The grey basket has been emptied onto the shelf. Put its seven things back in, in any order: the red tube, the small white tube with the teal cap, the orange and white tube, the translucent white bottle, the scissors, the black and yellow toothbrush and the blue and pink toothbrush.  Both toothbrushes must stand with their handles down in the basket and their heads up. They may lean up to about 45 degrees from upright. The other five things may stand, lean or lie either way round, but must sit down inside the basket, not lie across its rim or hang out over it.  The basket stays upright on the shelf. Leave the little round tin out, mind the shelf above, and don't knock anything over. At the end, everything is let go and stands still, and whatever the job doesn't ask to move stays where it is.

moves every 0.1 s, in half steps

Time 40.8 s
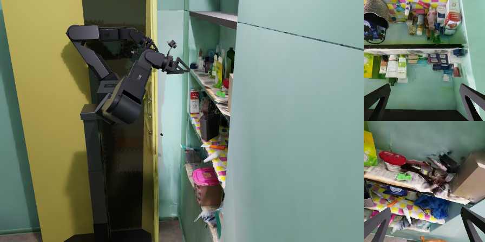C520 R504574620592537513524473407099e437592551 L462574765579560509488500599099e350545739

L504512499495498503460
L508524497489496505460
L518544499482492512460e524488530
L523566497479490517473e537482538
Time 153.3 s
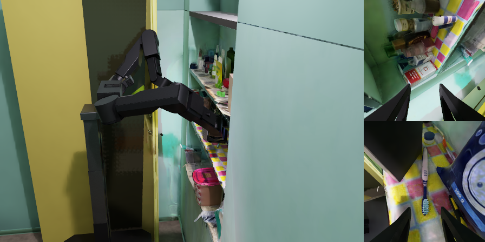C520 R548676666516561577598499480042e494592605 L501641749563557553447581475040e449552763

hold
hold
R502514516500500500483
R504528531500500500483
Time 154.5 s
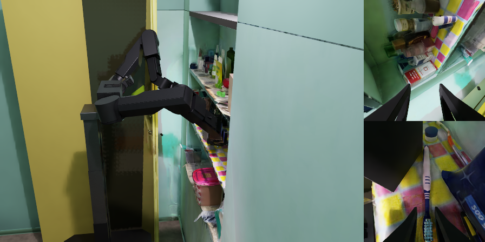C520 R549685675516561577598500480025e498597615 L501641749563557553447581475040e449552763

R504508515e506500529
R506504513e506498531
R505506507
R504502503
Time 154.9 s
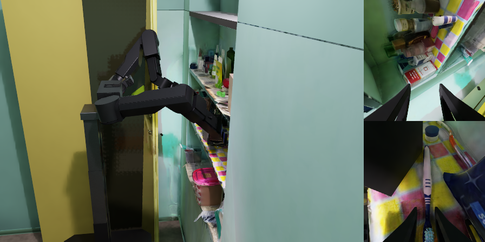C520 R549686677516561578598500479025e499598619 L501641749563557553447581475040e449552763

hold
hold
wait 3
R500502500498500500475
R500502500498500500475
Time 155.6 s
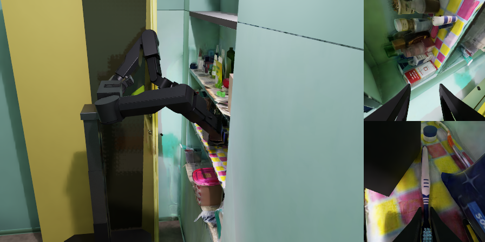C520 R550686677517561578598499479012e500598619 L501641749563557553447581475040e449552763

R498502502500498500489
R498500502500500500489
R498500502500500500489
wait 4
R500496484
R501494468
R504488444497496493490
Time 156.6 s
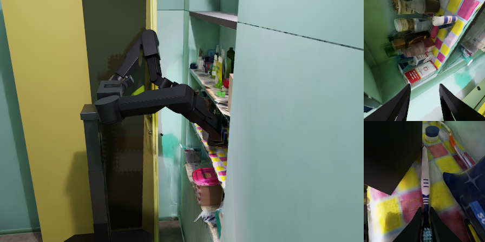C520 R550686677516560578598499480012e499598619 L501641749563557553447581475040e449552763

R507480422495494489490
R509476406494496487490
R509470408496494483490
R507470436500494488490
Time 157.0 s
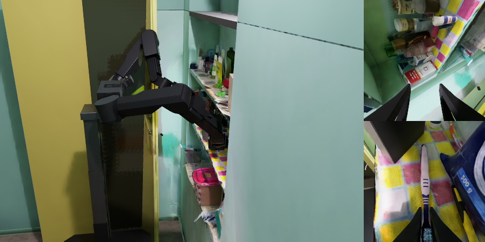C520 R549685661515563576599489490012e497595610 L501641749563557553447581475040e449552763

R503468440496492485490
R500466429491486477490e475464462
R503460436497492479490
R498464445493490479490
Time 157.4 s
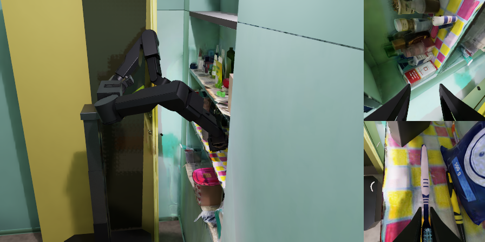C520 R548681650515566574597476501012e493590605 L501641749563557553447581475040e449552763

R487468452489482476490
R481462461490482474490
R484460469490484472490
R474462486488482474490
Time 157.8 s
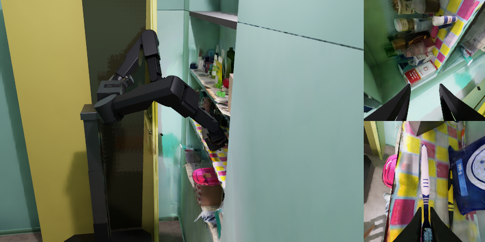C520 R545677644518571568589459520012e489583601 L501641749563557553447581475040e449552763

R473464492485482476490
R471460504487480476490
R474460510486480474490
R471458516485480476490
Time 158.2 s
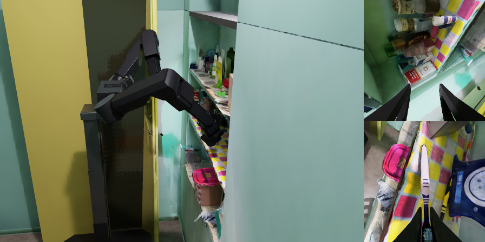C520 R540672645522576561575447539012e484575599 L501641749563557553447581475040e449552763

R470458524485480476490
R473456531485478476490
R470454540483476475490
R473450545484476473490
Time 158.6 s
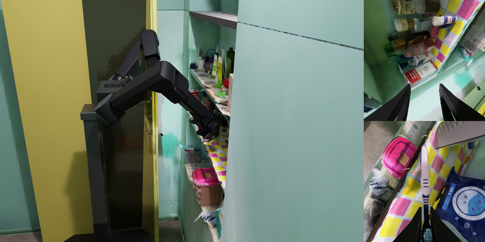C520 R536666650527579555558441556012e479568602 L501641749563557553447581475040e449552763

R471448546485474476490
R473448547485474476490
R475444551486474474490
R476440555486472474490
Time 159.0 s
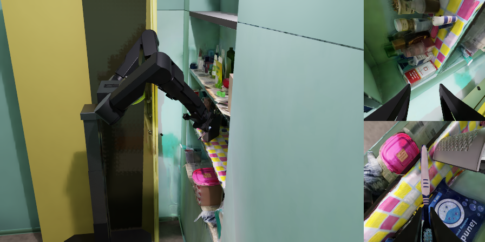C520 R531659658532581549537442572012e474560607 L501641749563557553447581475040e449552763

R475436559488470474490
R478436557488472474490e462460523
R478436555488472474490
R480434558490470474490
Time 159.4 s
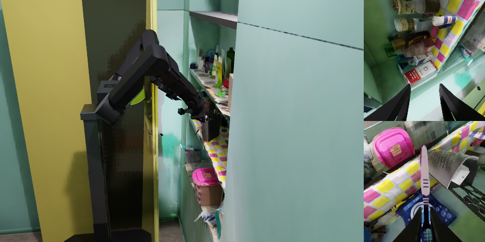C520 R528650666536581547515445582012e469554613 L501641749563557553447581475040e449552763

R480434556488470474490
R482432554490470474490
R482432552490468474490
R485432550490468474490
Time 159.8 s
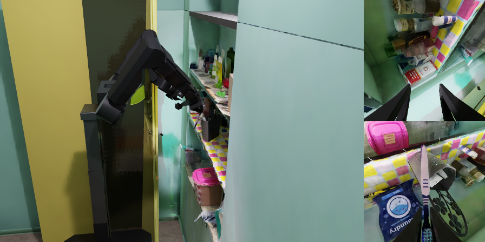C520 R524639677539579547485455588012e462547619 L501641749563557553447581475040e449552763

R485432548490470474490e465478501
R485434546492470475490e469482493
R485432548495468477490
R491434537492470475490
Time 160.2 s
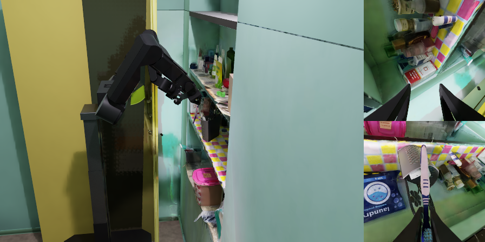C520 R521630684540577549459467585012e457543621 L501641749563557553447581475040e449552763

R494434542490472472490
R496438540492472473490e477488495
R501436538492472471490e484494488
R501442535494476471490
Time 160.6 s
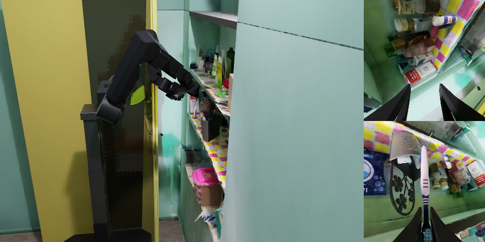C520 R519623691543575550437484576012e454541623 L501641749563557553447581475040e449552763

R504444529494478469490
R502448529493478467490
R499454532493478465490e486494500
R498468528492484469490e495498495
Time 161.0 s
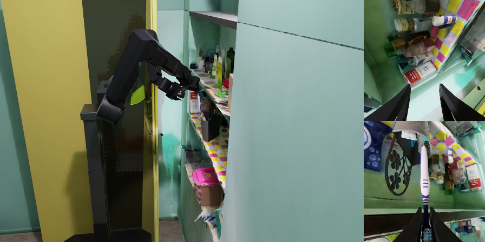C520 R521616696552568552426506567012e452540625 L501641749563557553447581475040e449552763

R492480525497488475490
R490492515496490483490
R490498513494492485490
R494492513495492481490e507504493
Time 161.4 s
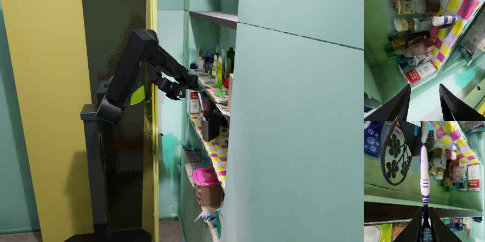C520 R521615698558562552424520562012e451540626 L501641749563557553447581475040e449552763

R493494509497496490490e508506487
R486496512504496503490
R496494499
R502488498
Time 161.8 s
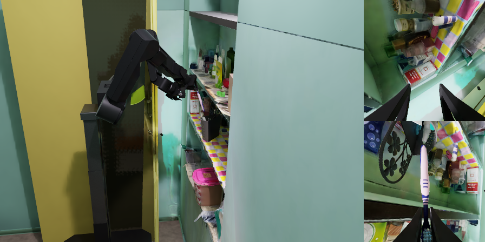C520 R520616699558563552423522560012e452540626 L501641749563557553447581475040e449552763

R502488498
R502488498
R502490500
R502492500
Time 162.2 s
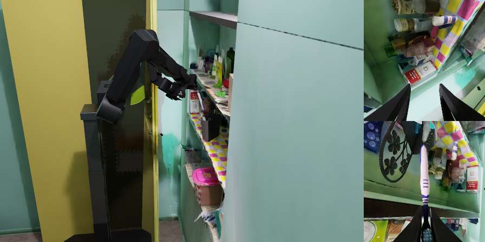C520 R520615699558562553423521560012e452540625 L501641749563557553447581475040e449552763

R500496500
hold
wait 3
R514526500498506500490
R527552498494514501490
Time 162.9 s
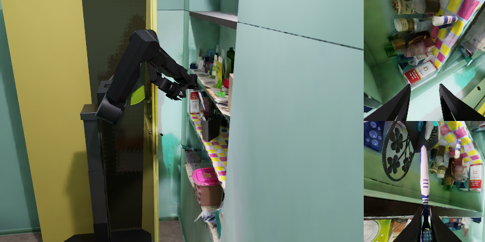C520 R522616699561561551425521563012e454541625 L501641749563557553447581475040e449552763

R516554500493510507490
R513558506491504505490e548526517
R527560498494510501490e557534512
R515560506497504506490
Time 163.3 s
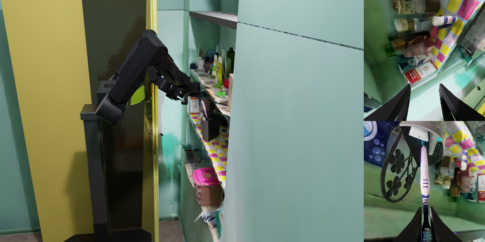C520 R525628698562565545429522566012e463546629 L501641749563557553447581475040e449552763

R516558502495506503490
R524556503494508499490
R515558506493504503490e551538513
R512562500493504505490e554544504
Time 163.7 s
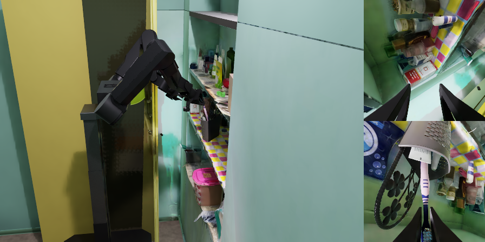C520 R529638698563567540431524569012e471551632 L501641749563557553447581475040e449552763

R511546506500504502490
R514538502
R512534504498502502490e532532503
R508526503e529528494
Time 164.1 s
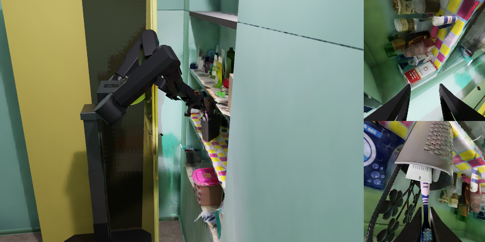C520 R531645698563568538433524570012e477557632 L501641749563557553447581475040e449552763

R505520509500500502490
R510512499
R510514499
R508520499498502500490e525528492
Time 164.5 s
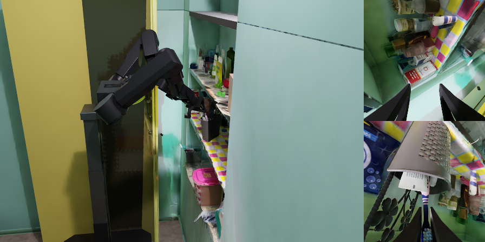C520 R532647698564568537433525570012e480560632 L501641749563557553447581475040e449552763

R510520499e526530488
R506520503
R508512499500504500490
R508502501
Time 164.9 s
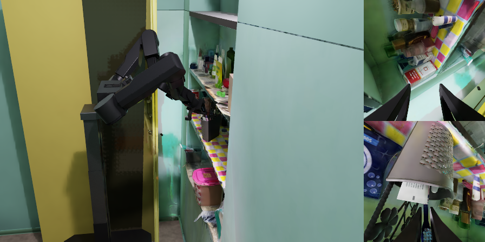C520 R533650698564568536434524571012e483564630 L501641749563557553447581475040e449552763

R503502505e509510495
R502502502e507510497
R502504502
R502504498
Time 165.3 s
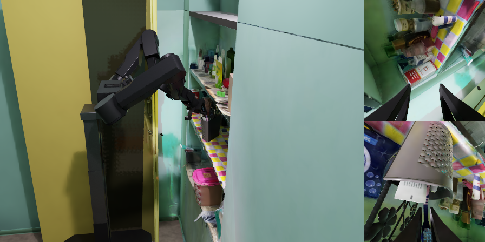C520 R533650699564568536434524571012e484565630 L501641749563557553447581475040e449552763

R502502498
R502502498
R502502498
hold
R502502500500500500514
R502502500500500500514
R500500500500500500512
hold
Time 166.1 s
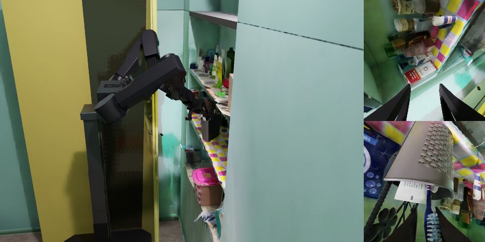C520 R533650699564568536434524571024e484565630 L501641749563557553447581475041e449552763

hold
hold
hold
R489488494
R479476491
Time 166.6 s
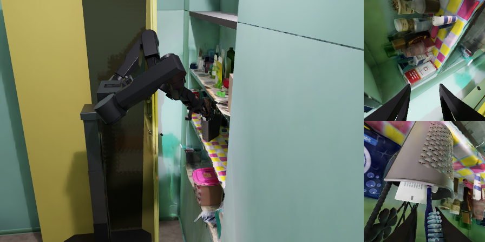C520 R532650698564568536434524572024e484565629 L501641749563557553447581475041e449552763

R470468486
R467456487
R466458485504502503500e480482457
R464462481505504505500e483488451
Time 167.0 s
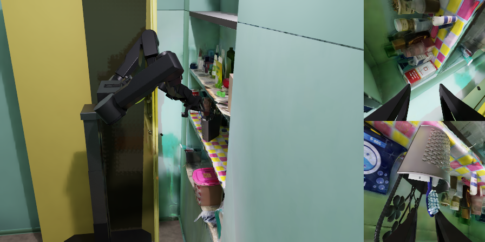C520 R528644694564569535436522573024e480562623 L501641749563557553447581475041e449552763

R471474476514512514500
R478482467515518520500
R489484464517522521500
R493490463517524521500
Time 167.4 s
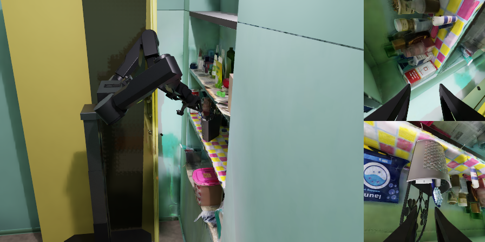C520 R524642687558575533446505584024e479563612 L501641749563557553447581475041e449552763

R495494467518522519500
R497502463517526521500
R499508462515528520500
R503504464516528518500
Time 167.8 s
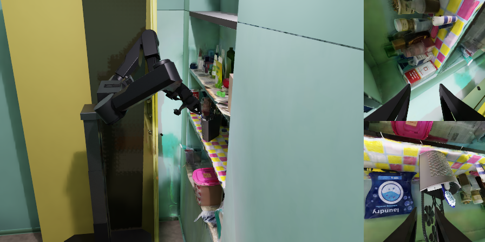C520 R523644679552580531464488592024e479567603 L501641749563557553447581475041e449552763

R509502465516528516500
R511504463516530516500
R511510463514532516500
R513508465514532514500e497514475
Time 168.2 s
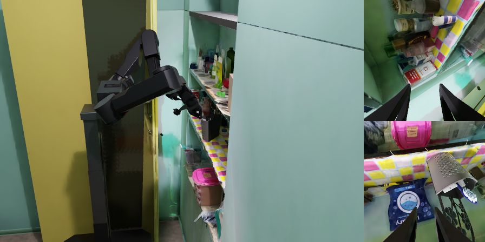C520 R524646671547584528487475596024e479571596 L501641749563557553447581475041e449552763

R515510466514534514500e497514477
R520512460510534512500
R520520460510536514500
R519522464510536512500
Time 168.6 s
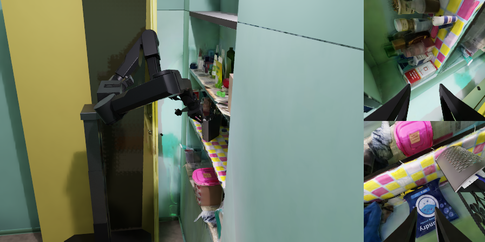C520 R526650664545586523514468594025e479575592 L501641749563557553447581475041e449552763

R523520469509536509500
R521522469511536510500
R525526467509536507500
R525532463511538508500
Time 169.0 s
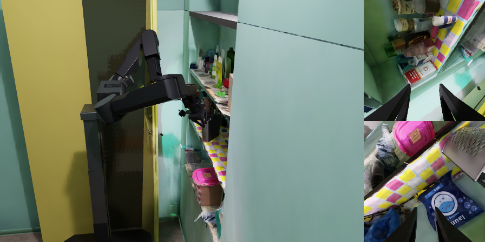C520 R529654659545587518539462584025e480579590 L501641749563557553447581475041e449552763

R527536465509538505500
R525538463509538507500
R527538465511536506500
R531538464512538504500
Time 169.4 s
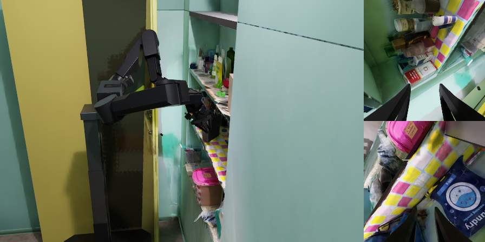C520 R535661653546587514561457567025e482583588 L501641749563557553447581475041e449552763

R530542462511538506500
R533542464513536506500
R535542465514536504500
R538540461514538504500
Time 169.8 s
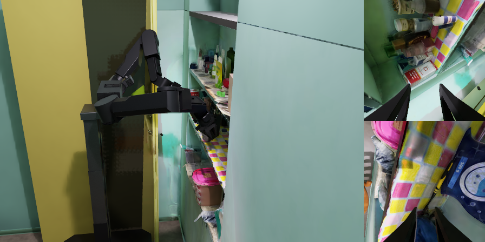C520 R541668648547587512576453544025e483589586 L501641749563557553447581475041e449552763

R538540463514536504500
R540536463510534503500e509512505
R526526471506524503500e507500511
R525516479502516500500
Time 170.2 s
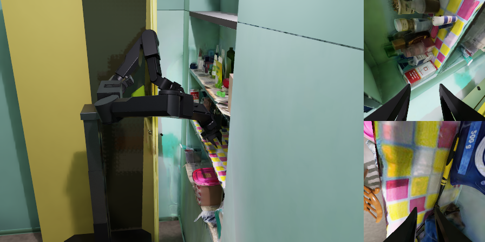C520 R547675641547588508585452524025e485593585 L501641749563557553447581475041e449552763

R523508493506514501500
R525510493504514501500
R519514495502512502500e511494522
R512510502502506500500e509486523
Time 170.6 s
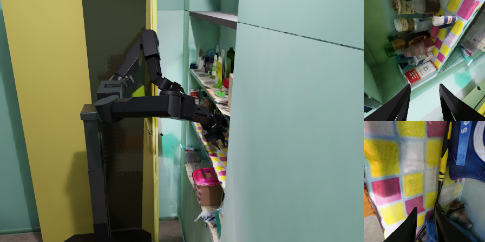C520 R551678639546588507587453513025e485594586 L501641749563557553447581475041e449552763

R510504501498502500500
R516490502500504498500
R522490503500506498500
R520494503500506498500
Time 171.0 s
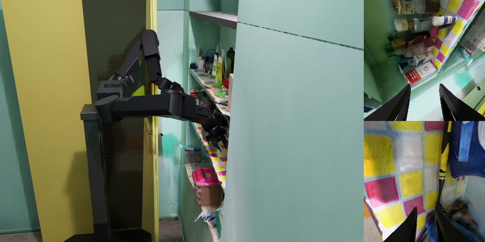C520 R553678638546588506588453509025e486593588 L501641749563557553447581475041e449552763

R516496504500506498500
R509496505e507484521
R505498509e507484521
R503494507
